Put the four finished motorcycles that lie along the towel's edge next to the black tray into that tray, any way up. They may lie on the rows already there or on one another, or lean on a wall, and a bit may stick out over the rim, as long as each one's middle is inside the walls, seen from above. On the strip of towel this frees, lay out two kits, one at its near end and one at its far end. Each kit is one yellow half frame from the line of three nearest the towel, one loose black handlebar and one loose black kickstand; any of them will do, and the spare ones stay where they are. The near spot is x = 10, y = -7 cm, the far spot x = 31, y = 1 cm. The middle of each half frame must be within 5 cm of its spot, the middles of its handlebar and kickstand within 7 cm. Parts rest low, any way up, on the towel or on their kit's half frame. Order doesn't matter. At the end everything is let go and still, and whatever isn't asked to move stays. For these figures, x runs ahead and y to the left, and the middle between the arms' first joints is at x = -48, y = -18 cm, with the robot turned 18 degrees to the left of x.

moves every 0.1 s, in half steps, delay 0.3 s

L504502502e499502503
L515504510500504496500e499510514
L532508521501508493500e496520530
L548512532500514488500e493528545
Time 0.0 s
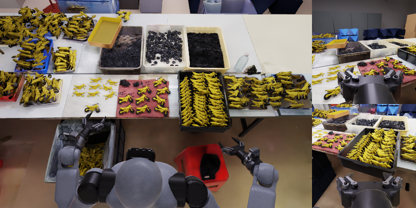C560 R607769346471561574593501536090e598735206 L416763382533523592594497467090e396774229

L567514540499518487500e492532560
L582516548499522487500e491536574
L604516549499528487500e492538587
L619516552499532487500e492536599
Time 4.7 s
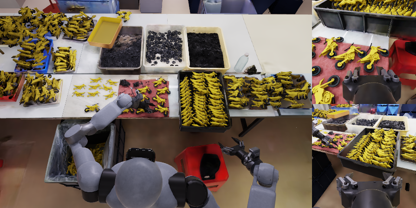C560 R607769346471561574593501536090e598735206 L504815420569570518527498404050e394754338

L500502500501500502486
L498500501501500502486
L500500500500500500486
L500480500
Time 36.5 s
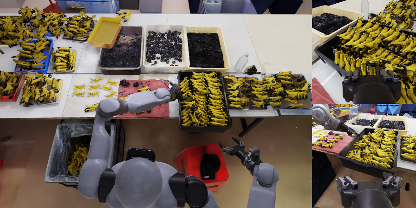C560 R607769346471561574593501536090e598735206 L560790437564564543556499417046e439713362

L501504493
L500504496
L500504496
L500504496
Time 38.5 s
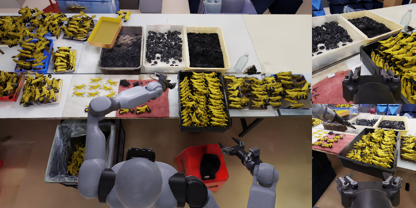C560 R607769346471561574593501536090e598735206 L525782464540560569589490457046e427711361

L252546505477422497500e441508485
L265552470476424498500e443508484
L288554443473428497500e449506483
L320552423471436498500e453506483
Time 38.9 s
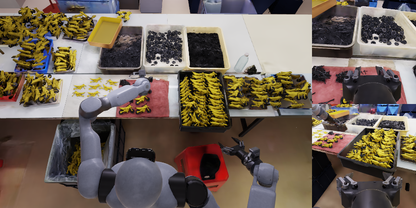C560 R607769346471561574593501536090e598735206 L475790472499569572598486515046e416713359

L353544416472446500500e461506483
L388534421476456498500e467504487
L423524438483468498500e475502489
L459512464490480499500e485502495
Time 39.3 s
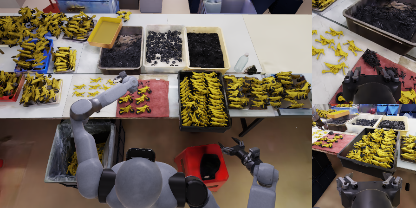C560 R607769346471561574593501536090e598735206 L437800457470582548580494560046e406714356

L487506485496492500500e495502498
hold
hold
hold
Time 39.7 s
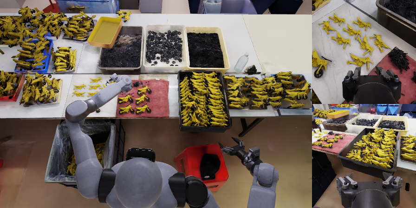C560 R607769346471561574593501536090e598735206 L426804448464586536569499572046e403714354

hold
L495528507502498499476
L490556515502496499476
L489548509498498501483
L488538507498500501495e506542499
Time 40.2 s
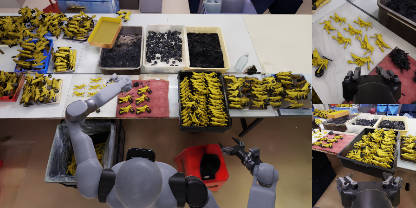C560 R607769346471561574593501536090e598735206 L426804449464586536569498573043e403715354

L488538511e502546496
L494542501
L494528501
L500510504500500500478
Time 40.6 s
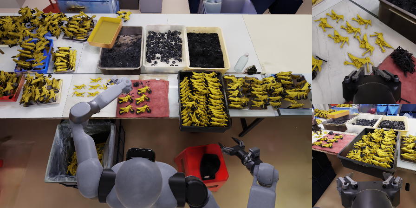C560 R607769346471561574593501536090e598735206 L424813451463586536568498573023e405721355

L501504502500500500478
L502504499500500500487
hold
hold
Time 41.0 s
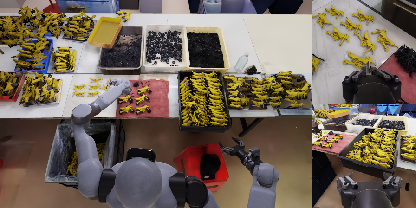C560 R607769346471561574593501536090e598735206 L423817451463586535567499574003e406725355

hold
L502484499
L500468500
L502432503e483482494
L500404504e478470494
L504432507
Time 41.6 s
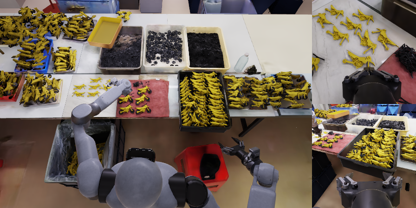C560 R607769346471561574593501536090e598735206 L423816451463586535567499574003e406724355

L504472507
hold
hold
hold
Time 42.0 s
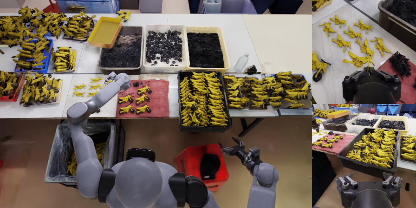C560 R607769346471561574593501536090e598735206 L424803452463586536567498574003e403720354

L522500499500508500499e500498500
L585500496500528500499e509498504
L670498484501556502499e522496510
L747498456501580502499e536494514
L787498418500592500498e542490517
L790498374500596500499e544490516
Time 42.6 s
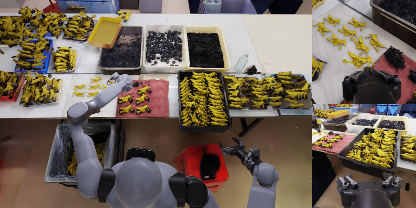C560 R607769346471561574593501536090e598735206 L439804450470586542580499560003e405720355

L767496339500596500499e543490515
L723498325497586499499e536490512
L660498345497568499499e530492508
L591496398500542500499e516494505
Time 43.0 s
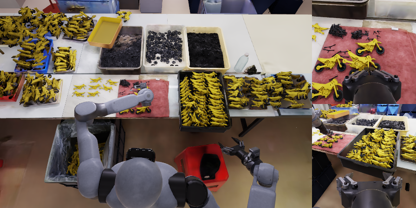C560 R607769346471561574593501536090e598735206 L494804428502586551600499498003e413719358

L533496456501516502499e505496502
L507496492
hold
L499496503
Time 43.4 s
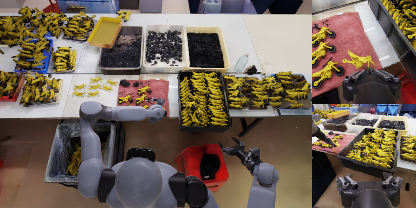C560 R607769346471561574593501536090e598735206 L516804406519586547594498466003e418718359

L499498503
L499498503
L499496503
L499496503
L499498503
L499498503
L499496503
L499496503
L499498503
L499498503
L502524512
L507552524
L505574525
L500550516
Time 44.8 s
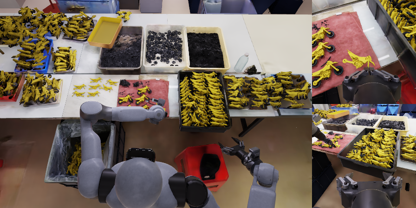C560 R607769346471561574593501536090e598735206 L516804407519586547594498466003e418719360

L499526510
L503514510
L501510506502500499516
L499506503500500500517e496512498
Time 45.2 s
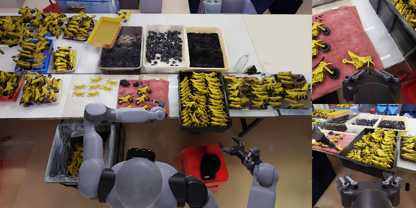C560 R607769346471561574593501536090e598735206 L517815410518586547594499466003e421724360

L499500503500500500513
hold
L495500503
L497500502
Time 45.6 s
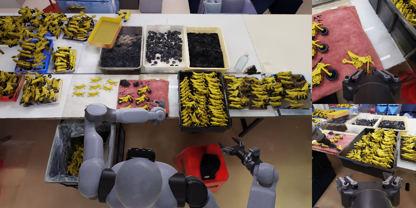C560 R607769346471561574593501536090e598735206 L518816411519586547594498466017e422725360

hold
L495482496
L494464490
L494436481502500499508
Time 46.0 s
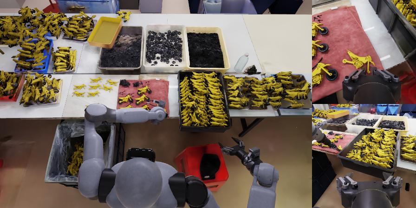C560 R607769346471561574593501536090e598735206 L518816411519586547594498466017e421725360

L493418476502502499508
L498444485502502499506
L502476499
hold
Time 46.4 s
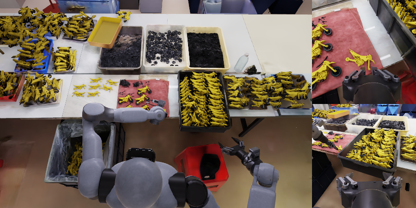C560 R607769346471561574593501536090e598735206 L516807407518587547594499466023e419722359

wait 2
L459504533500492500500e479488496
L353516606498474504500e436464481
L216516684499452507500e390436461
L283504637503462505500e421454471
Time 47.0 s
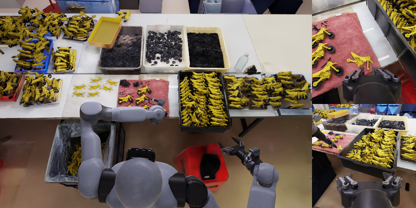C560 R607769346471561574593501536090e598735206 L515804407519586547594498466024e416718359

L252490622504460502500e419454459
L228484608502458496500e413452448
L267480591505462502500e432466458
L376484541502480499500e466482476
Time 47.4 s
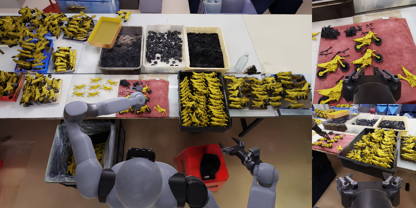C560 R607769346471561574593501536090e598735206 L474807433507587548599498489024e399709352

L465494511e489492493
L465492511503494501500
L497498502
hold
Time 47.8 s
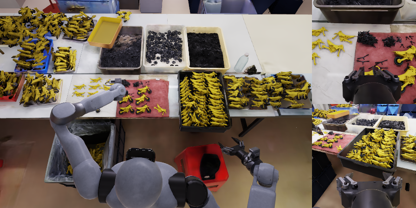C560 R607769346471561574593501536090e598735206 L438804446497586550599498510024e390705347

hold
hold
L498520508
L497538511
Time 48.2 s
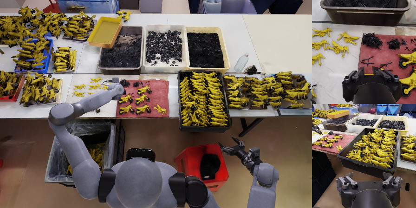C560 R607769346471561574593501536090e598735206 L438804446497586551599498510024e389705346

L495544507
L495538507
L498528513
L499526510
L498522508
